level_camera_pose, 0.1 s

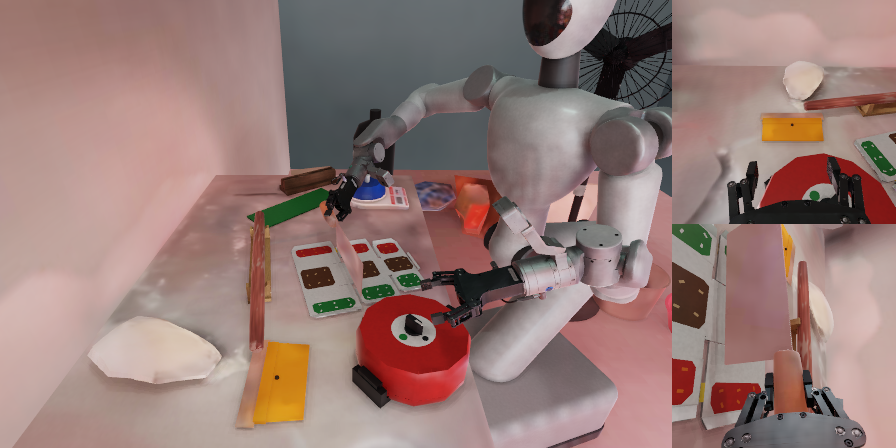R -15 529 947, -42 39 -82, -47 -87 -16, 28. L 156 434 494, -95 30 -3, -4 -4 100, 70. Camera 646, 0 51 86, 100 1 0
R496632487458539418453413484028 L539609374405530497496496600070

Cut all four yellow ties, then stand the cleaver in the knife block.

R495636494458536417450414489000
